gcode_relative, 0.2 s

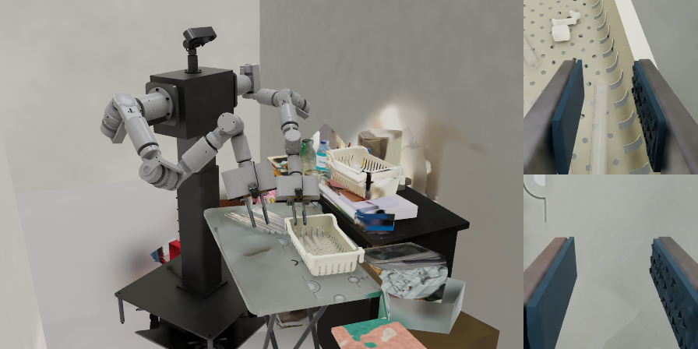R 563 -345 169, 45 -20 -87, -66 -73 -17, 34. L 586 -131 94, 50 -66 -56, -80 -61 1, 24. Camera 1381 -1537 856, -53 78 -34, 83 56 0

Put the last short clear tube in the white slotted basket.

T1 G91 G1 X0.0 Y0.0 Z0.0 A0.0 B0.0 C0.0 S34.6
T2 G91 G1 X-3.4 Y3.1 Z10.8 A0.0 B0.0 C0.0 S23.8
